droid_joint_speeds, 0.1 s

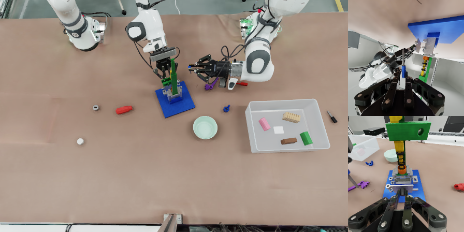R joints 128 52 -56 -138 18 190 55, 325 -12 69, 67 24 -70, 34 -94 1, 17. L joints -20 17 -6 -145 -103 102 -29, 316 101 182, -16 -98 -9, 97 -13 -23, 12. Camera 871 50 1022, -35 -4 -94, 0 100 -4

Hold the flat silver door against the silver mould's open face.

[0.00, 0.00, 0.01, 0.00, 0.00, 0.01, 0.00, 1.00, 0.00, 0.00, 0.00, -0.01, 0.00, 0.01, 0.00, 1.00]
